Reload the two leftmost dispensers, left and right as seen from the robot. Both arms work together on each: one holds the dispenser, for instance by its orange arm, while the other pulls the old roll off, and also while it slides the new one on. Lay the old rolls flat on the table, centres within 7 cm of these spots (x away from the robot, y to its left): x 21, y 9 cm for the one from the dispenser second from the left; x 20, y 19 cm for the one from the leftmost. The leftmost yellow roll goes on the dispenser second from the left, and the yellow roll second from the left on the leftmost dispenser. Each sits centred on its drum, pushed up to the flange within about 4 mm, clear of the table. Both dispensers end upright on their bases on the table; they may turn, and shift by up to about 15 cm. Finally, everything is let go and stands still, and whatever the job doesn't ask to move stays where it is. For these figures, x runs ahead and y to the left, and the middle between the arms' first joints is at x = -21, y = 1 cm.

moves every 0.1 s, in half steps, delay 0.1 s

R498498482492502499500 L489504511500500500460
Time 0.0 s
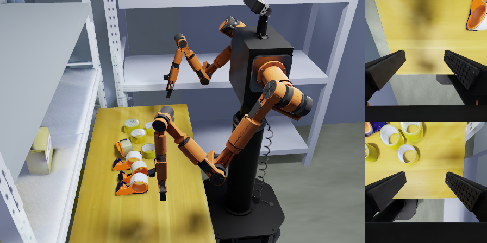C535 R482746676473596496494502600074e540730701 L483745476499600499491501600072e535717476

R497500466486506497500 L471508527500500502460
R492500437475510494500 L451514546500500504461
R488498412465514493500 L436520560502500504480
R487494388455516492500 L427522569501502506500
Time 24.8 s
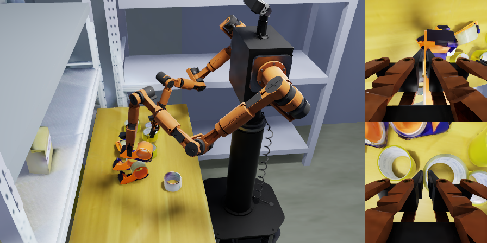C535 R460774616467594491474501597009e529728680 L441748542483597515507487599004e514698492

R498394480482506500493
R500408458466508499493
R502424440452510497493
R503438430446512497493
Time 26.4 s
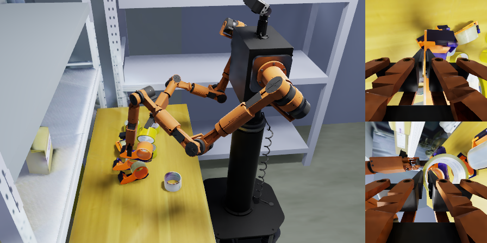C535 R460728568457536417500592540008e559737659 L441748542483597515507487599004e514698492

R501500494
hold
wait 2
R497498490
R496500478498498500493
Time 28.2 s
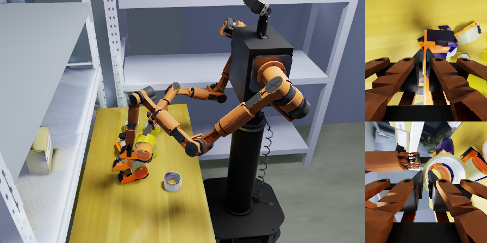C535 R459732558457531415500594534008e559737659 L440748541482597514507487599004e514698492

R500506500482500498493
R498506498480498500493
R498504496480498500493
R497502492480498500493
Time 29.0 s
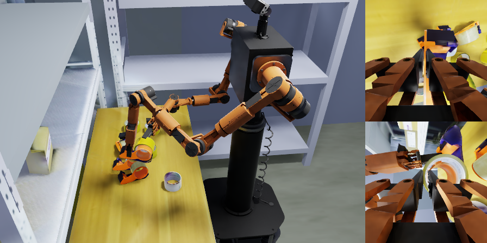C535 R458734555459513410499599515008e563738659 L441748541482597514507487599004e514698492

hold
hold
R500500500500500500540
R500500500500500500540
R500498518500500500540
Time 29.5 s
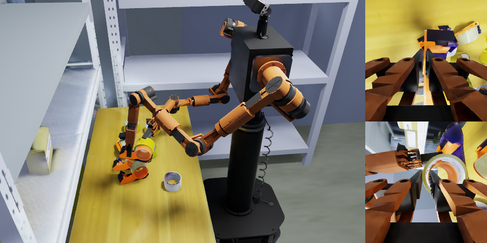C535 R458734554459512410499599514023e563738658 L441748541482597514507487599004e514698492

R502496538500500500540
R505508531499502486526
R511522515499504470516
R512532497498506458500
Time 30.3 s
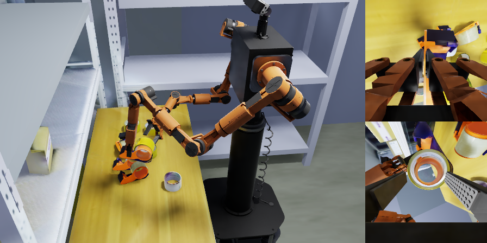C535 R462741557461526412537592511072e564738657 L441748541482597514507487599004e514698492

R498506460e483496492
R497504466
R499504474
R499502486
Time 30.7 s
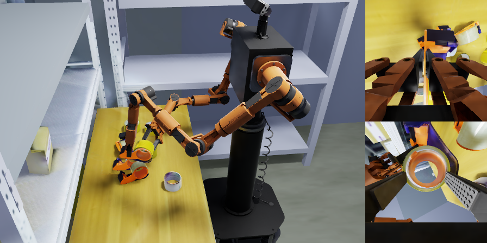C535 R461743550462527412541590510073e562737655 L440748541482597514507487599004e514698492

R500500496
hold
hold
R502496518
R503494536498498502500
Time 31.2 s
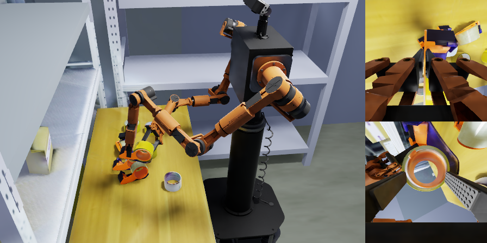C535 R461743549462528412541590510073e562736654 L440748541482597514508488599003e514698492

R506490563 L502506482498498498497
R510486583 L504514462496496496497
R515482594 L506526432493492491497
R521480596 L509536408489488489497e500496458
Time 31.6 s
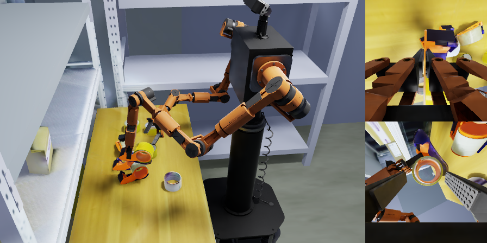C535 R463740563462526411540591510073e564739663 L441750536484598512504488599004e515698490

R517484576 L510542396487486487497
R511490553 L510546392485484487497
R504496524 L506566418489488491497
R501500506 L503584444493494493497
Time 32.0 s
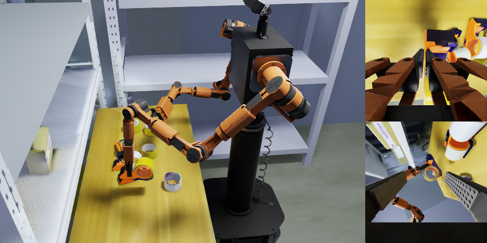C535 R465737577462526411540591510073e567740672 L443759516492600502493497600004e516698482

L505592472496496496497
L503590492
L502570498
L502550498
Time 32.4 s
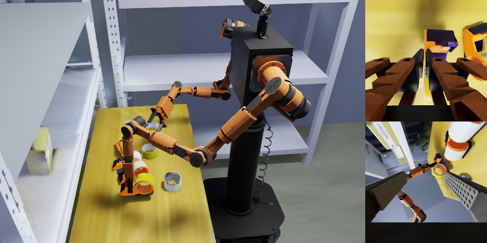C535 R466737577462526411540591510073e567740672 L443777510495600500490500600004e518702481

L502538500
L502534500
L500520500500502500521
L500506498500500500521
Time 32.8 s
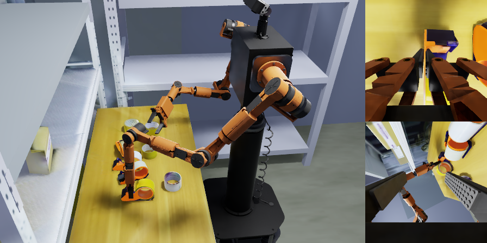C535 R466737577462526411540591510073e567740672 L443785510495600500491500600004e519704482

L500502498500500500518
L502500500500500500505
L502500500
hold
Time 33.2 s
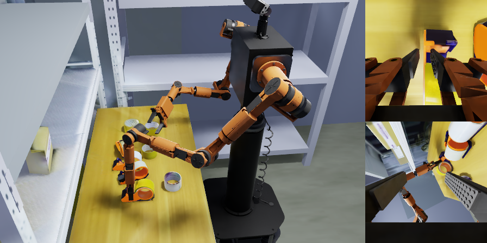C535 R466737577462526411540591510073e567740672 L443785511494600500491500600022e520704482

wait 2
L500482498
L502462498
L504434500
L504410502
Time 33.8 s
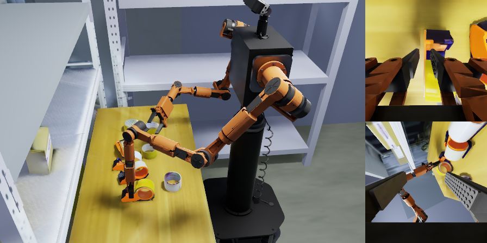C535 R466737577462526411540591510073e567740672 L444780511495600500491500600022e519703482

L495418534502490502500
L488436565504480504500
L481466595503476506500
L474490608503470508500
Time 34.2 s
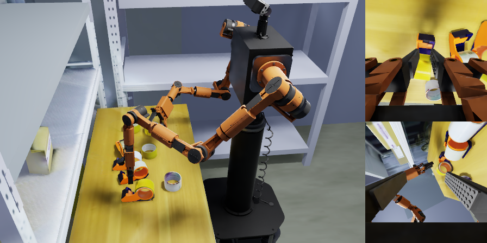C535 R466737577462526411540591510073e567740672 L443765520493600501480498598022e516700487

L476508608505472509500
L478516600505474509500
L488528557502486504500
L496538522e497496506
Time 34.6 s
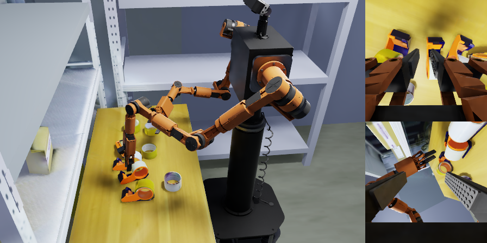C535 R466737577462526411540591510073e567740672 L438767540487599501461493592022e515698501

L500526500e497498490
L500508498
hold
hold
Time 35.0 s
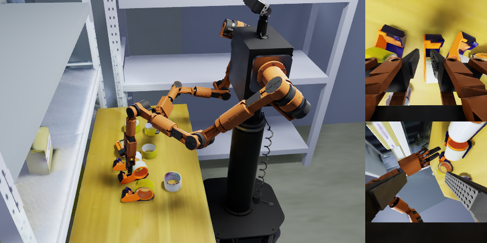C535 R466737577462526411540591510073e567740672 L438772541487599501461494592022e515698502

L496518500
L494536499502498500500
L494548499
L494552501
L496548502e494494497
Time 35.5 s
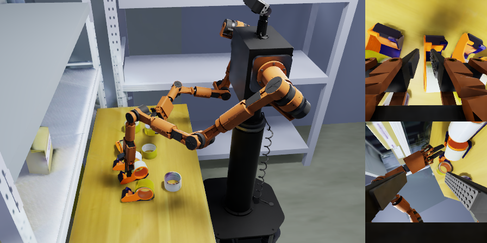C535 R466737577462526411540591510073e567740672 L436779541487599502460493591022e515698503

L496542500e492490497
L496522498500500500478
L498506500500500500478
L498500500500500502487
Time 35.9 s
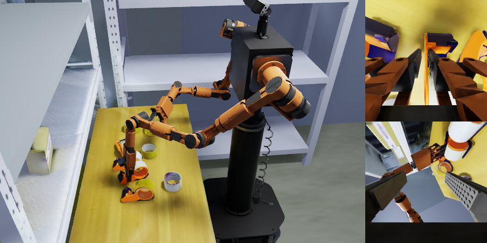C535 R466737577462526411540591510073e567740672 L436786541487599501460493591008e514697503

hold
Le493490491
Le493490493
hold
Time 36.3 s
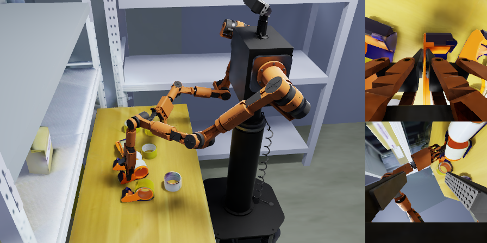C535 R466737577462526411540591510073e567740672 L436786541486599502460493591004e514697502

hold
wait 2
L500482498
L502466498
L502438496
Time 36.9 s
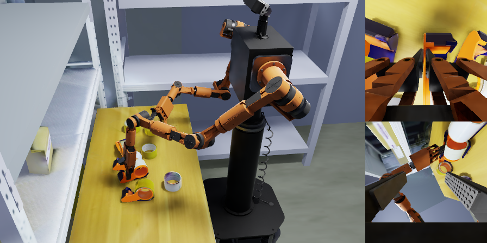C535 R466737577462526411540591510073e567740672 L436784541486599502460493591004e514697500

L503416494
R499502488 L503400494500508502497e483474464
R499504474 L505394494502516502497e484472460
R497504466 L510410499503532506497
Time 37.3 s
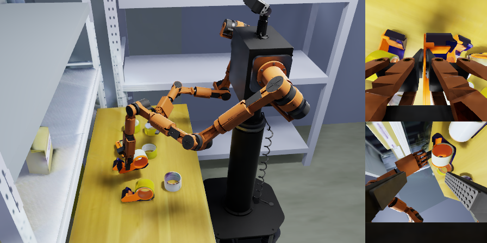C535 R466737576462526411540591510073e567740671 L437766541486599503464492593004e512694495

R498506462 L516426506505548513497
R496506461500502498500 L516446506503546512497
R496504461 L514458505503540508497
R497502464 L512472505503528506497
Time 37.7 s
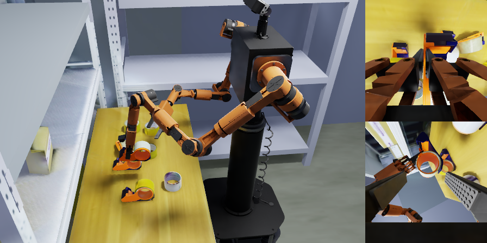C535 R465738569462527412541591510073e567740667 L439752541480598510491488599004e511693486

R497504468 L508480503502518504497
R498502482 L504490500500510502497
R501500494 Le504506504
Le503506506
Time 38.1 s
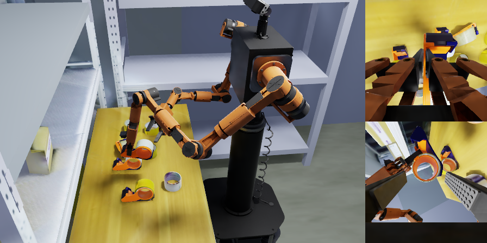C535 R465739563462527412542590509073e566739663 L440747542479597514508487599004e512692482

hold
hold
hold
R504498484
R509498469
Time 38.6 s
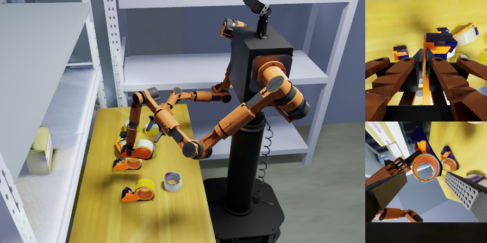C535 R465739562462527412541591510073e566739662 L440747542479597514508487599004e512693482

R513498449
R512498435
R505502432
R496506435e480492476
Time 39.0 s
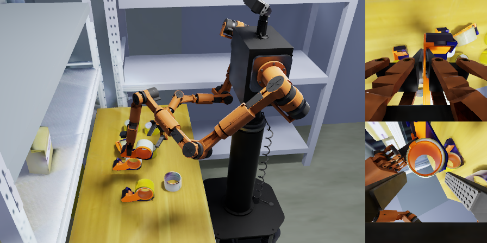C535 R467739552462527412541590510073e566738656 L440747542479597514508487599004e512693482

R488510455e471494491
R480510474
R475510492
R474510500
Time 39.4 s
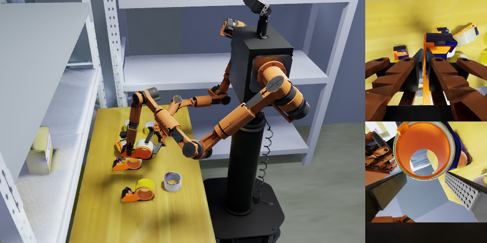C535 R464742543462527412542590510073e562737653 L440747542479597514508487599004e512693482

R484506502500498502489
R494500501500500500489e487500511
R498500500500500500490
R498500502500500500491
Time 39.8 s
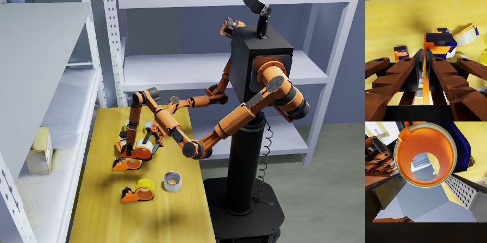C535 R462742543463526411541591510071e559736654 L440747542479597514508487599004e512693482

R500500502500500500491
R500502502500500500491
R499500510
R500498518
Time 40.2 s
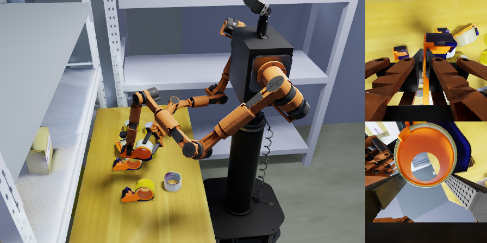C535 R462742543463526411541591510071e559736655 L440747542479597514507487599004e512693482

R500498520
R500498522
R499500514
R498502504
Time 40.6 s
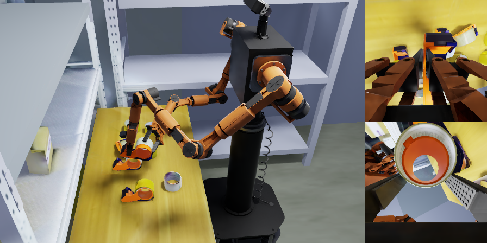C535 R462741547463526411540591510071e559737657 L440747542479597514507487599004e512693482

hold
hold
R516498500501500506514
R531498495503500514500
R524504498503498526500
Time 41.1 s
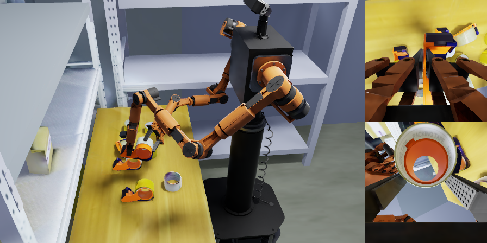C535 R463741547462526411539591510071e560737657 L440747542479597514508487599004e512693482

R512510501503496534500
R506512505502496538500
R505514507502494540500
R515504536500496522500
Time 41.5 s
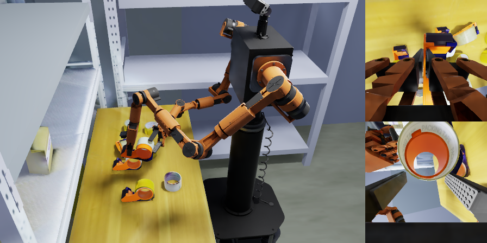C535 R466742547458518411514598514072e565739662 L441747542479597514508487599004e512693482

R522494564
R505482573500500500460
R487472571502500500460
R459456546502500500461
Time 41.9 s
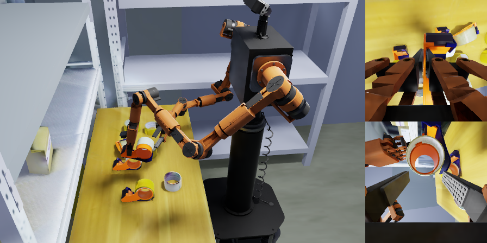C535 R469741559459515410505599514054e568740671 L441747542479597514508487599004e512693482

R440450522500500500480
R455464490
R477488468
R492500457
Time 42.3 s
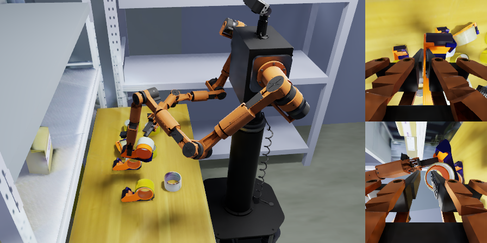C535 R459733562458514410504599514022e560739673 L441747542479597514508487599004e512693482

R496502459
R500500476500500500478
R501498492500500500478
R500500500500500500487
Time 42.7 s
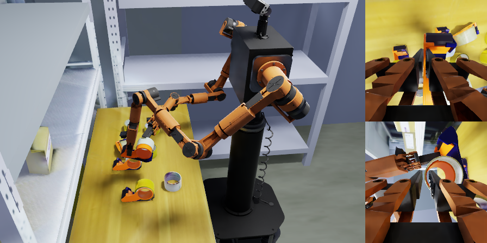C535 R458733556459515410505599514014e558739668 L441747542479597514508487599004e512693482

hold
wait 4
R502496518
R504494539
R508494559502498502497
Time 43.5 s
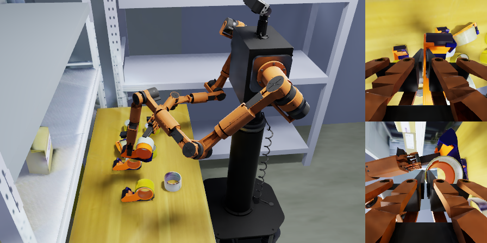C535 R459733557459515410504599514004e558739669 L441747542479597514508487599004e512693482

R513494570504496502497
R537512550519488510497
R562528524535480515497
R581538516546474521497
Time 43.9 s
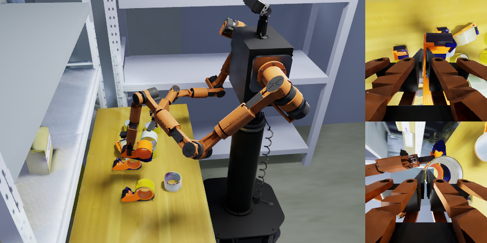C535 R465734569463522409499597524004e558739681 L441747542479597514508487599004e512693482

R587542516550470523498
R581546514552468523498
R575546509552468523498e455488504
R557548495550470523498e444486477
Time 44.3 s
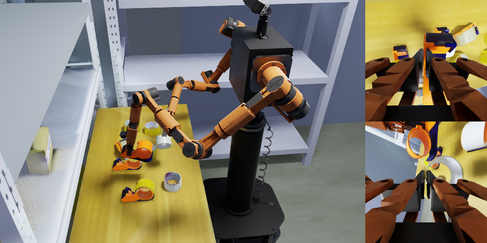C535 R482743572478550416475580554004e551737689 L441747542479597514508487599004e512693482

R540548480550470523498
R523548470550470525498
R514550461550468525498
R512552459550468523498
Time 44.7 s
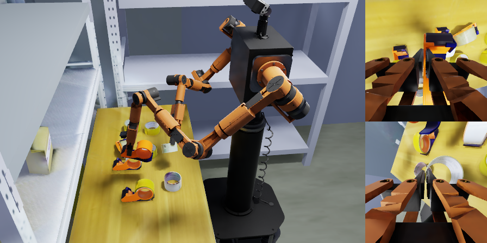C535 R490753569483572433453554570004e538733682 L441747542479597514508487599004e512693482

R510548459550470523498
R510546463548472523498
R509542465544472520498
R509546473531480515498
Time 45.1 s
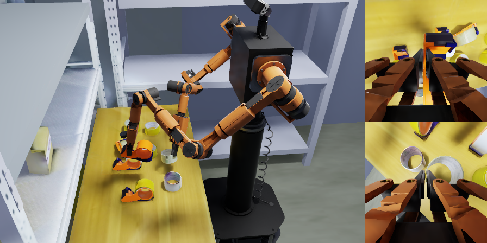C535 R493766561482591463429514569004e523723661 L441747542479597514508487599004e512693482

R506546480519488510498
R503550492512492505498
R503546494506496503498e527514487
R500544498e533520493
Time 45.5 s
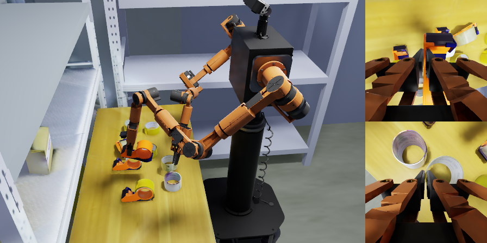C535 R493776557478594474422499563004e523721652 L441747542479597514508487599004e512693482

R504540498
R502522500500500500521
R502506498500500500522
R500500500500500500519
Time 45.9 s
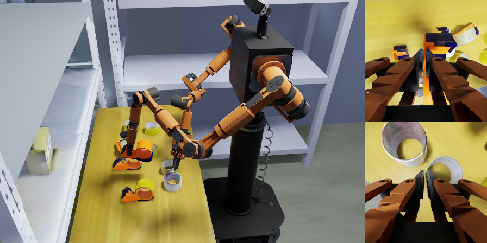C535 R493782557478594474423499563013e527723652 L441747542479597514508487599004e512693482

hold
Re508504497
Re508504497
hold
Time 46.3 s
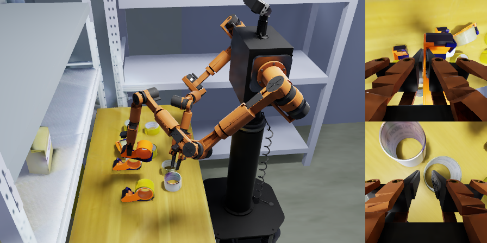C535 R493782557478594474422499563024e527724652 L441747542479597514508487599004e512693482

hold
hold
R500482498
R500462500
R498434502
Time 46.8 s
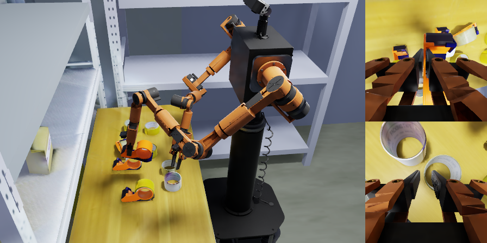C535 R494780558478594475422499563024e527723651 L441747542479597514508487599004e512693482

R491414505500504500500
R459432532500520500500
R430456560500534500500
R412480578500544500500
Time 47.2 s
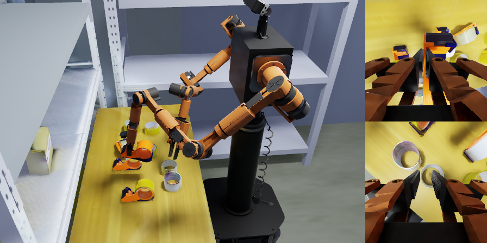C535 R491766559477594475426500568024e523720649 L441747542479597514508487599004e512693482

R406494583500546500500
R403502587500548500500
R403500587500548500500
R425522569500536500500
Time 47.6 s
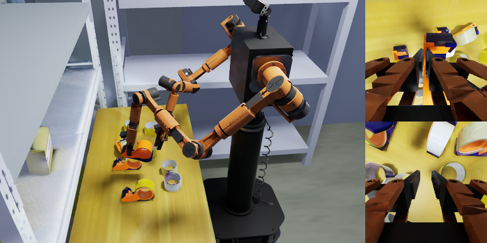C535 R469764579469594486457500590024e519719656 L441747542479597514508487599004e512693482

R443542551500528500500
R471548527500514500500
R493546507
R500526500
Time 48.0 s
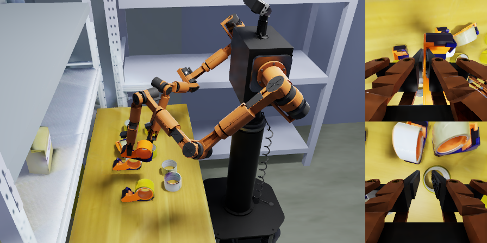C535 R458771588467594491473500596024e518719660 L441747542479597514508487599004e512693482

R500508500
hold
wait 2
R506508497
R513518493502502500500
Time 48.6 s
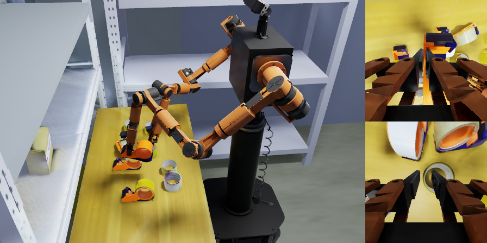C535 R459774588467594491473500596024e520721661 L441747542479597514508487599004e512693482

R511528495
R506536497
R502534500
R500530500
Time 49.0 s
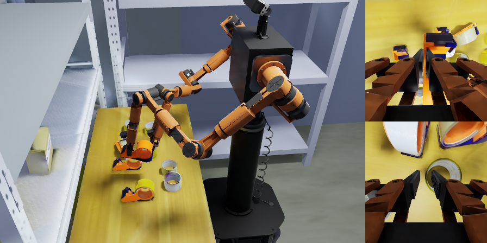C535 R460780586467594491473499596024e522722660 L441747542479597514508487599004e512693482

R500516500500500500477
R500506500500500500477
R500500500500500500487
R500500502500500500494
